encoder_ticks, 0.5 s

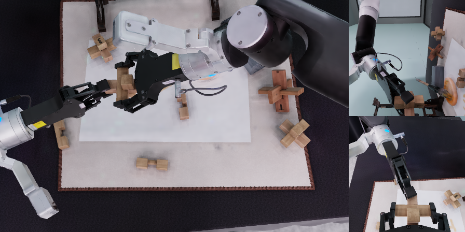R joints 71 32 -80 -91 52 28 37, 420 86 193, 2 80 -60, 100 -2 0, 61. L joints -55 66 94 -91 40 -25 42, 415 124 185, 39 -92 0, 1 0 -100, 17. Camera 143 -5 860, 31 1 -95, -3 -100 -2
2850,2415,1143,1017,2634,2371,2464,61,1426,2801,3118,1011,2504,1763,2522,17

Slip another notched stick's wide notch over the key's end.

2851,2415,1143,1018,2636,2371,2465,70,1426,2800,3118,1011,2504,1763,2522,0
